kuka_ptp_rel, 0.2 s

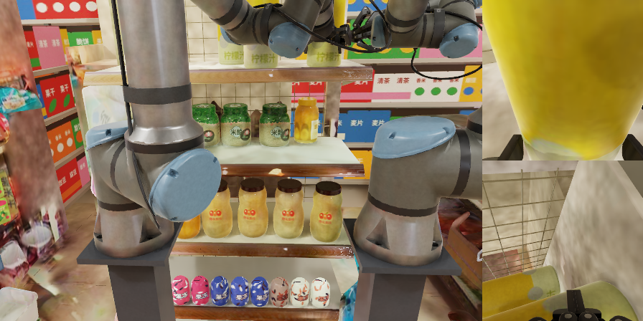R joints -100 -90 -124 -12 152 55, 493 -230 342, 48 80 -35, -29 -24 -93, 0. L joints -129 -90 -121 -4 109 -13, 440 -161 317, 81 -24 -53, -28 -96 1, 88. Camera -574 -11 380, 93 8 -36, 7 -100 -2

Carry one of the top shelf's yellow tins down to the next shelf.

R: PTP_REL {A1 0.18, A2 -0.07, A3 -0.04, A4 0.36, A5 -0.12, A6 0.28}
R: GRIP(0.0)
L: PTP_REL {A1 0.11, A2 -0.22, A3 0.23, A4 0.00, A5 -0.09, A6 0.07}
